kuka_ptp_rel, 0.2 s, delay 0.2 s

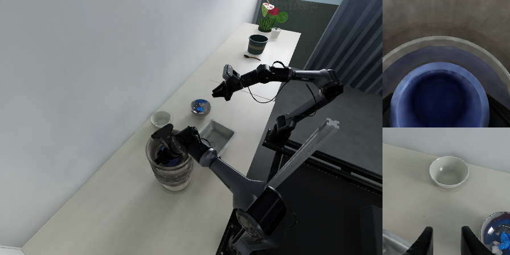R joints 22 69 -61 2 31 -2, 356 -173 315, 77 27 -58, 33 -94 0, 21. L joints -20 90 -80 1 57 -2, 382 181 239, 44 -14 -89, -30 -95 0, 66. Camera 120 447 837, 33 -55 -77, -86 -51 0

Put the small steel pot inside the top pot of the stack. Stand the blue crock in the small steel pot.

R: GRIP(21.8)
L: PTP_REL {A1 -0.27, A2 0.02, A3 -0.05, A4 0.15, A5 0.04, A6 -0.32}
L: GRIP(25.1)
